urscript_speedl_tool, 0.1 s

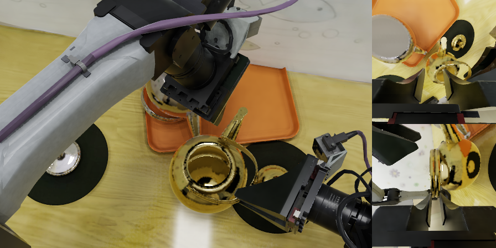R 91 556 108, -84 24 49, 19 97 -15, 19. L 31 534 237, 40 91 12, 74 -24 -62, 44. Camera 699, 0 93 37, 100 0 0

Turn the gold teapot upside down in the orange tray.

speedl(in_tool([-0.015, 0.031, 0.015, 0.00, 0.00, 0.00]), a=5) # right
rq_move(255) # right
speedl(in_tool([-0.030, 0.001, 0.087, -0.06, -0.01, 0.00]), a=5) # left
rq_move(126) # left
